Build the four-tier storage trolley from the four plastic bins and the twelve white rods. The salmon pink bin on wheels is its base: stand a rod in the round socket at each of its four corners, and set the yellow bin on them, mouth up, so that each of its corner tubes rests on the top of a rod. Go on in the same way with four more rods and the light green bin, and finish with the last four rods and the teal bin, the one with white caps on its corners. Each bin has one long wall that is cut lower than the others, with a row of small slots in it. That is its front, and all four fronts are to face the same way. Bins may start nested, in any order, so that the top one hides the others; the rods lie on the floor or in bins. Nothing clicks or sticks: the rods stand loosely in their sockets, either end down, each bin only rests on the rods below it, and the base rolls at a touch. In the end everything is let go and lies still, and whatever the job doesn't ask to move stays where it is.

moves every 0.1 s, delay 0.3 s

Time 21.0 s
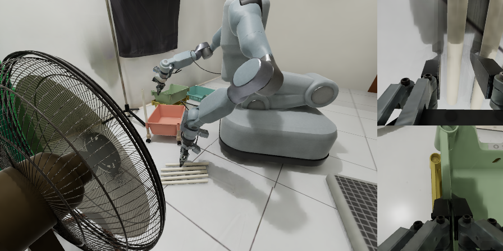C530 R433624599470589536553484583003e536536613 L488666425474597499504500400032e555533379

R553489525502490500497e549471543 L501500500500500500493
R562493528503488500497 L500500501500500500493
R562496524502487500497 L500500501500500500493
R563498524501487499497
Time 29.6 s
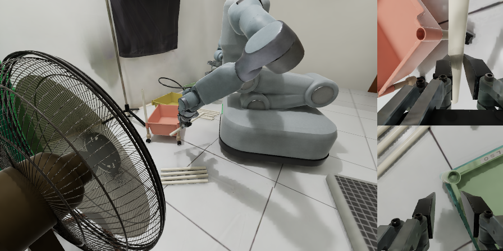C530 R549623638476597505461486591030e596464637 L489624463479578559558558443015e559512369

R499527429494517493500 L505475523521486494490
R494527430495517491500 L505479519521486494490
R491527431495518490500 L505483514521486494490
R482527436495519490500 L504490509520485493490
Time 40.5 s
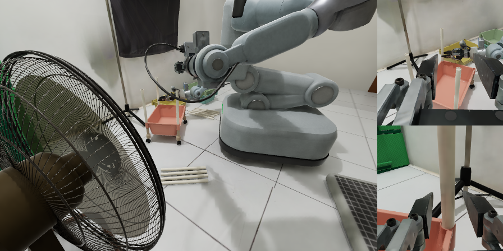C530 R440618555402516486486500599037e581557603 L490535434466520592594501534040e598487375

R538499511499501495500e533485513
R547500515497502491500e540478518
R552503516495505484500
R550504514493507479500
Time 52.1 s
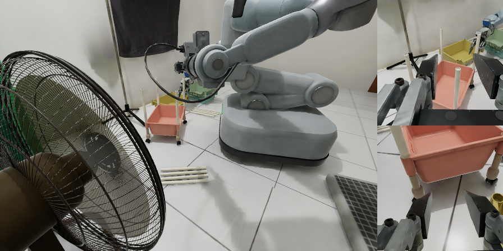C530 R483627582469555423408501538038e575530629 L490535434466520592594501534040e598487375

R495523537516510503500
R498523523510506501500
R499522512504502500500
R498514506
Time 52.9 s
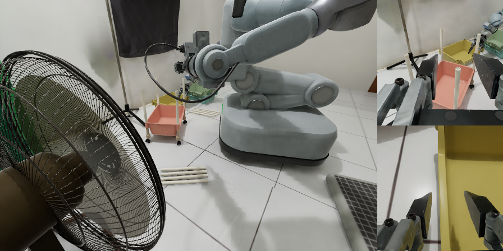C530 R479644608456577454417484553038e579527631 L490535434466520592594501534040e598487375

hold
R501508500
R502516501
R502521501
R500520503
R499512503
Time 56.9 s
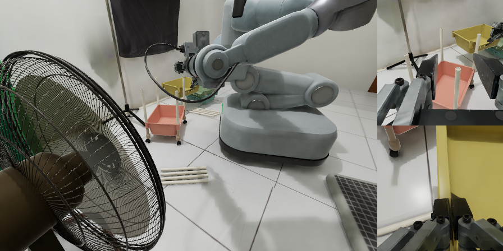C530 R504615602449578463428484567003e592481640 L490535434466520592594501534040e598487375

R488435466500495502497e487439480
R485438463500494501497
R481441458499492501497
R477443456499491502497
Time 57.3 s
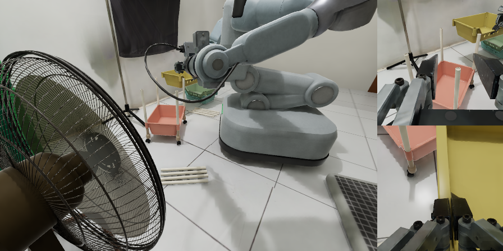C530 R505590592449577462426484566003e588454635 L490535434466520592594501534040e598487375

R475450450500489503497
R475456446500488503497
R479466443499488503497
R482475444500488502497
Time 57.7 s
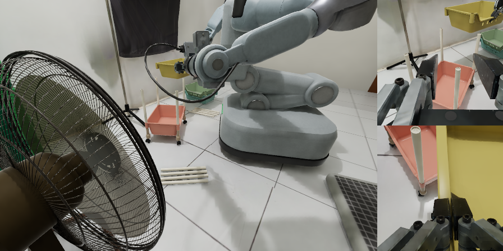C530 R499568576454578457420485558003e587440629 L490535434466520592594501534040e598487375

R486484447500489501497
R487488450499489502497
R488494446499488502497e450508503
R488497442499486502497e435496492
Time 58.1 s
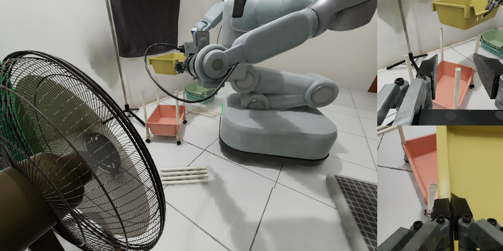C530 R492558558460578452413484547003e584444632 L490535434466520592594501534040e598487375

R489502440499485502497
R490506440500484502497
R492508448500487501497
R492508456499490501497
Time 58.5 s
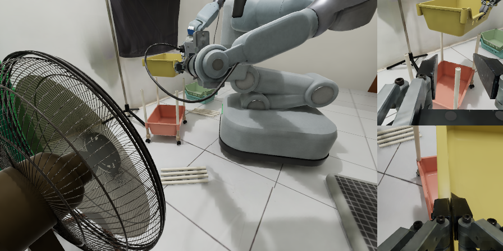C530 R488556534469577444406484529003e561446631 L490535434466520592594501534040e598487375

R492509470499495501497
R493508478499498502497
R495504489e489508497
R497499494e497505502
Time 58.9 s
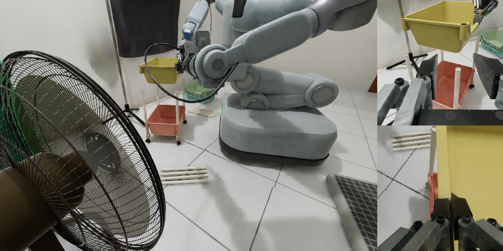C530 R486561515479578440402484513003e537443621 L490535434466520592594501534040e598487375

R496496498
R496496498
R496496498
R496496498
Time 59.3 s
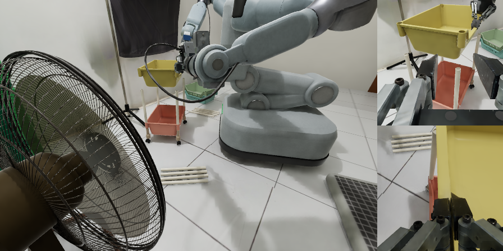C530 R486563511479577440402483512003e532445619 L490535434466520592594501534040e598487375

R497497498
R498498499
R499498499
hold
hold
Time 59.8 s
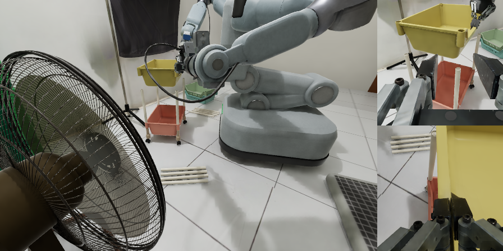C530 R485563511479577440402483512003e532445619 L490535434466520592594501534040e598487375

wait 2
R500507500
R500513500499499499497
R501523501
R501528502
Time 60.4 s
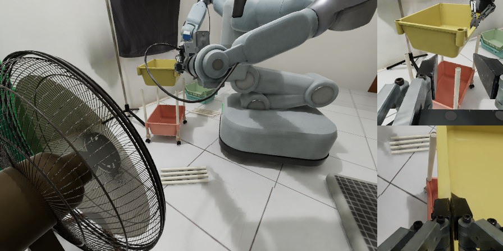C530 R485562511478577439402482512003e531446619 L490535434466520592594501534040e598487375

R502519501
R502516501
R500517501
R501519501
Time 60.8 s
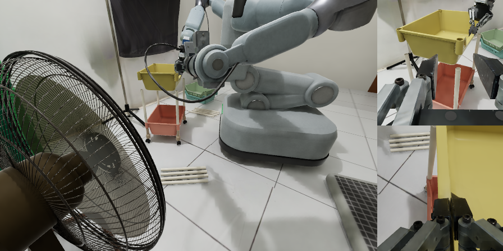C530 R485570511479576439402483511003e527450618 L490535434466520592594501534040e598487375

R501512501
R501510501
R501510501
R502511501
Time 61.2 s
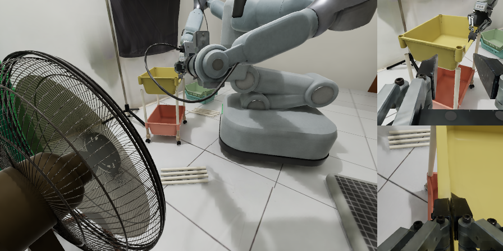C530 R485575511479576439402483512003e524453617 L490535434466520592594501534040e598487375

R502510501
R501507501
R501507501
R501508501
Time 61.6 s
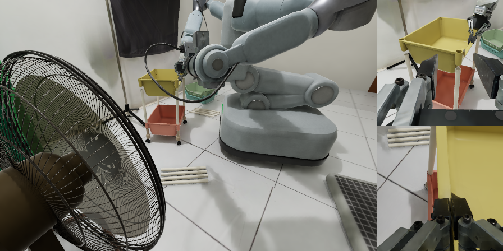C530 R485578511479576439402483512003e522455617 L490535434466520592594501534040e598487375

R502508501
R502505501
R501503500
R501502500
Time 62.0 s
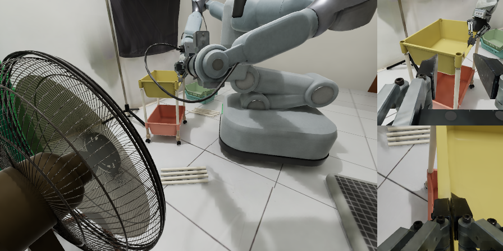C530 R484580511479576439402483512003e521456617 L490535434466520592594501534040e598487375

R501502501
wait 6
R501501500501501501497 L503511500492505505500
R501502501 L507522500483510510500
R503503500 L507530500479512513500
R501503501 L507535500479512513500
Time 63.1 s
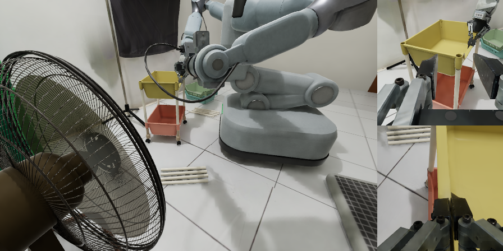C530 R484581511479576439402482512003e520457616 L491536434467522592594503533040e598487375

R500502500500500500509 L507543500480512512500
R500503500 L507549500481513511500
R499502501500500500515 L506556499481514510500
R500502501501500500515 L503560497481514511500
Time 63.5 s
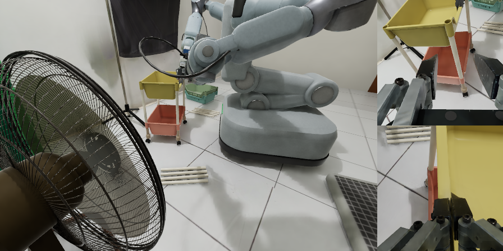C530 R485582511479576439402482512003e520457616 L494550433477544587596527512040e595488373

R501500501501500500525 L500563496482514511500e488525497
R502498501501501500517 L499565495482514510500e486528498
R503486502500501500510 L493564494483514510495
R505477503 L493564493484514510495
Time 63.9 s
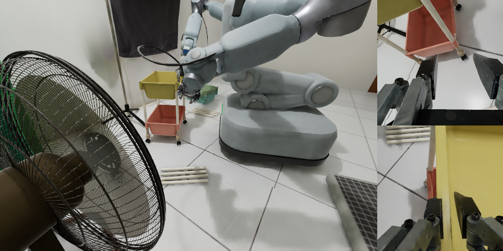C530 R485582511479576439402482512017e520457616 L496575431484566574589541482040e590492371

R511463508501499500500 L492564491483514510495
R517453512 L492564490483515510500
R521449519508495500500 L490560490483515511500
R526450525514490499500 L491558489483515511500e462502492
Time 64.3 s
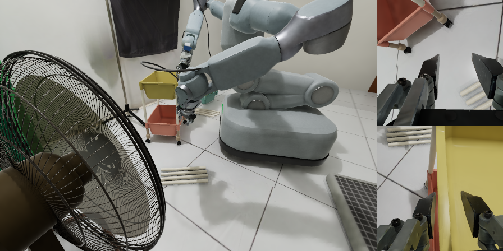C530 R486576512478577439402482512030e525452618 L493602427486581556575546453036e582501370

R524459530517486500500e545461496 L492552491484516511500e460498492
R522471535519485500500e536469493 L494549489483517510500
R521490538518485499500 L495544490483516511500
R519503539516486499500 L493539492484515512500
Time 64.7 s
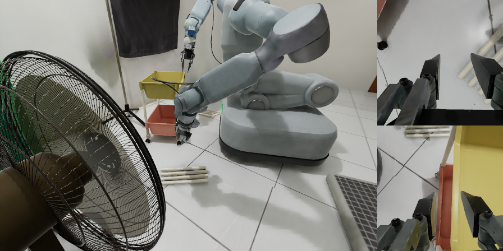C530 R496557521486585448401483499030e543437620 L488626422481591538554542427035e571506368

R520524543515487498500 L495535495485515512500
R519537545514486498500 L496532496484516512500
R521548544512487497500 L497529498487512510500
R518552541510489497500 L499528499491509507500
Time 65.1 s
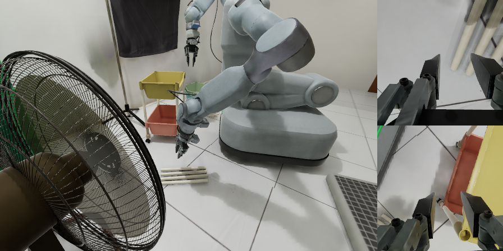C530 R504554537496595469404487473030e551428617 L485643417471594519527527408035e565512369

R517555537508490498500e469520501 L500518498495504503500
R514556536507491498500e467526502 L501507498
R513557535506492498505
R511558535506491499505
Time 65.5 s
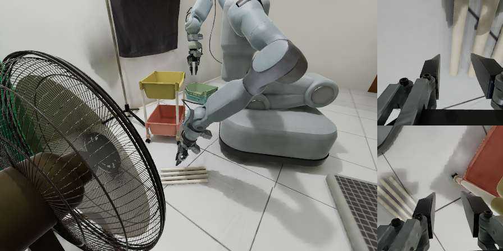C530 R510573554501599485412494453030e542430614 L484654416461592509508513401035e566522373

R511559534506491499500
R511559534506491500500
R509560534505491501500e471545501
R509560533504490501500e475548502
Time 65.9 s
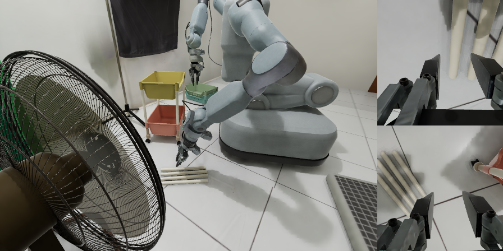C530 R514596568503600494420499441034e529442614 L484655416461592509508513401035e566523374

R507561532504489502500
R506561533504488502500
R506560531504485504500
R503559530504483507500
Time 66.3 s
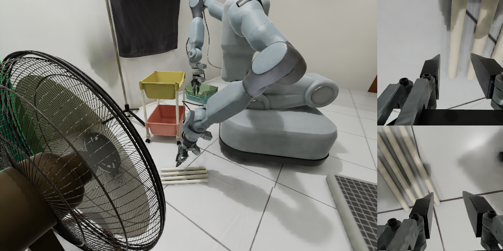C530 R516616579502600500428501430035e518457614 L484655415461592508508513401035e566523374

R504552523503484507500
R503546519503485508500
R501537512502490505500e500539498
R503530507501496502500e503531500
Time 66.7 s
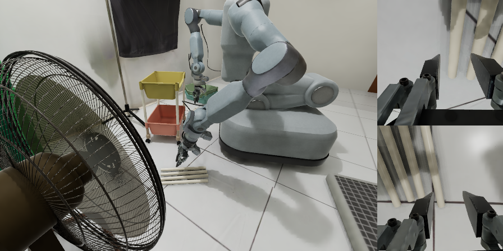C530 R517643591492600505448500415035e509479610 L484655415461592508508513401035e566523374

R498516503
R499506501
R498501500
hold
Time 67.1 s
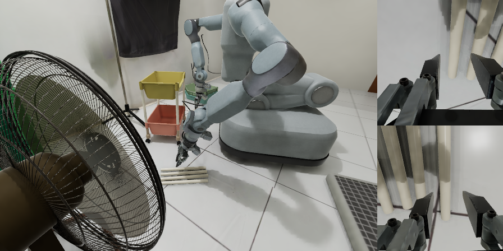C530 R518656595486599505459499409035e508493609 L484655415461592508508513401035e566523374

hold
R499508500 L500508501501502500500
R499515501500502500500 L500514501
R499512501 L502513499
R499510500 L501510500
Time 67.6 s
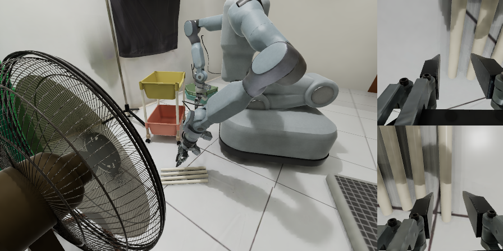C530 R517657596485599505459499409035e508495609 L484655415461592508508513401035e566523374

R500510500 L500510500
R501510500 L501510500
R500507500 L501508500
R500507500 L500507500
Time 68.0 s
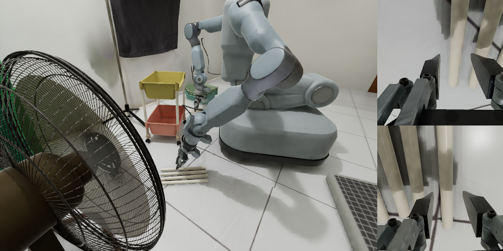C530 R517662596485599506457499410035e508499608 L483660416461592510507513401035e566526375

R500507499 L500507500
R501508500 L501507500
R500505499 L501505500500501500493
R500503500 L501503500500501500493
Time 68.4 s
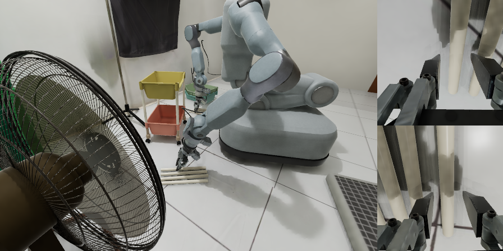C530 R517665596485599506457499410035e509502608 L483664416461592510507513401035e566529377

R500501500500500500471e496501494 L500501500500500500482
R501501500500500500471e495500494 L500501501500500500485
R501500501500500500480 L500500500500500500482
R500500502500500500492 L500500500500500500489
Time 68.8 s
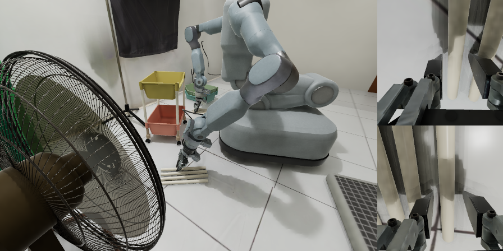C530 R517667596485599506457499410030e509504607 L484665416461592510506513401027e566530378

R500500501500500500492 L500500500500500500492
R500500500500500500492 L500500499500500500493
L500500500500500500493
hold
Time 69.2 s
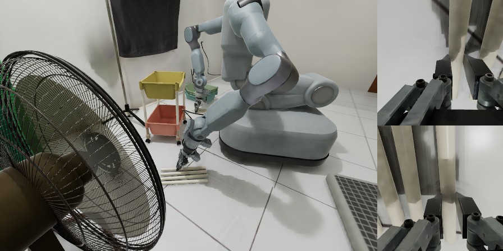C530 R517667596485599506457499410015e508504606 L484665416461592510506513401015e566530378

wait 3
R498487499495503501490
R497475498491506502490
R495461498485511502490
R493454493479514503490
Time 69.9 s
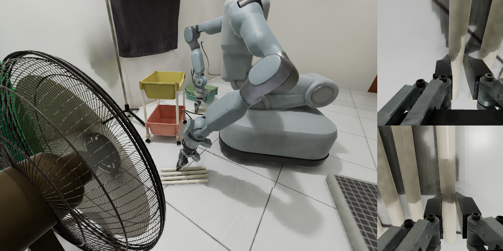C530 R517666595485599504457497410015e509502608 L484665416461592510506513401015e566530378

R487445494478516504490
R486441492479516503490
R482436488479517503490
R481434487479517503490
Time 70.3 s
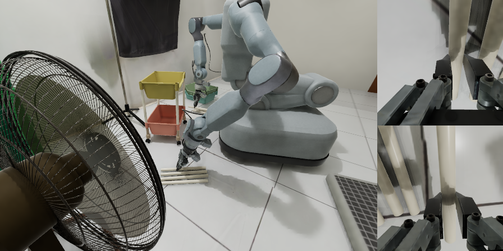C530 R514650593480597483444475421015e519487621 L484665416461592510506513401015e566530378

R480433486480517503490
R479433486481516503490e557465516
R478432484481516503490e556469512
R478433484481517503490
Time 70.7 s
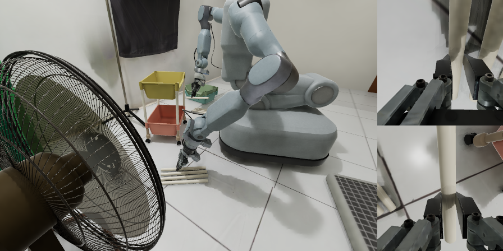C530 R507625589470587461429452448015e538469632 L484665416461592510506513401015e566530378

R477435482482518504490
R476436480482518504490
R474438476482518504490
R472440475483518504490
